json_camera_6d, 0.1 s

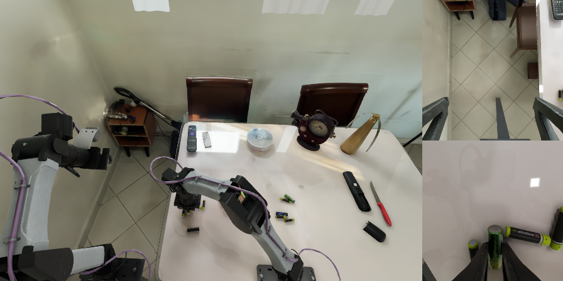R -95 290 891, -1 64 77, 99 9 -6, 14. L -391 66 702, 1 19 98, 100 5 -2, 90. Camera 885, 0 -64 -76
{"right": {"position": [-0.095, 0.290, 0.891], "rotation": [0.111, -0.760, 0.640, 0.994, 0.092, -0.064], "gripper": 0.014}, "left": {"position": [-0.391, 0.066, 0.702], "rotation": [0.056, -0.979, 0.194, 0.998, 0.054, -0.018], "gripper": 0.090}}

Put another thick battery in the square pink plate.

{"right": {"position": [-0.097, 0.266, 0.866], "rotation": [0.111, -0.768, 0.631, 0.993, 0.105, -0.047], "gripper": 0.008}, "left": {"position": [-0.391, 0.066, 0.702], "rotation": [0.056, -0.979, 0.194, 0.998, 0.054, -0.018], "gripper": 0.090}}
